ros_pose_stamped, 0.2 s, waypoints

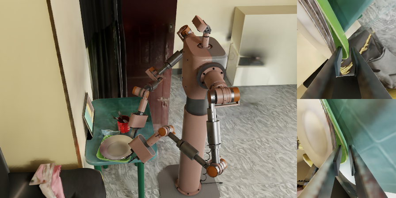R 452 155 44, 35 40 -84, -61 -59 -53, 14. L 483 341 43, 65 -10 -76, -54 63 -55, 17. Camera 499 1557 1298, -9 -82 -56, -99 11 0
right_pose: {position: {x: 0.4518, y: 0.1548, z: 0.0443}, orientation: {x: -0.886, y: 0.370, z: -0.087, w: 0.264}}
right_gripper: {position: 0.0141}
left_pose: {position: {x: 0.4826, y: 0.3412, z: 0.0425}, orientation: {x: -0.384, y: 0.854, z: -0.190, w: 0.294}}
left_gripper: {position: 0.0172}

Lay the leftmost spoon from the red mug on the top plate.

right_pose: {position: {x: 0.4451, y: 0.1473, z: 0.0606}, orientation: {x: -0.889, y: 0.365, z: -0.085, w: 0.264}}
right_gripper: {position: 0.0140}
left_pose: {position: {x: 0.4713, y: 0.3445, z: 0.0546}, orientation: {x: -0.384, y: 0.861, z: -0.181, w: 0.281}}
